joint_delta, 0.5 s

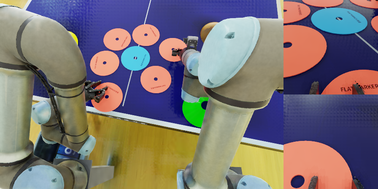R joints 89 -52 126 -210 -90 -177, 631 -180 13, 72 -1 -69, -4 -100 -2, 45. L joints 69 -39 156 -260 -104 -172, 416 222 11, 64 -50 -58, -60 -80 4, 45. Camera 79 -2 756, 37 4 -93, 4 -100 -2

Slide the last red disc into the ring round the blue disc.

R505503496505502501499 L487497498502511492501
